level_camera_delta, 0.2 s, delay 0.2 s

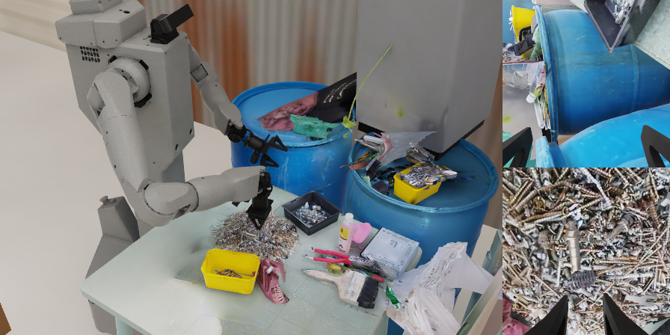R 32 1241 1439, 0 100 1, 41 -1 91, 29. L 122 1154 1763, 87 37 -33, -35 93 14, 89. Camera 1317, 0 56 83, 100 0 0

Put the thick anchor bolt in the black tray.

R490507490500499500501
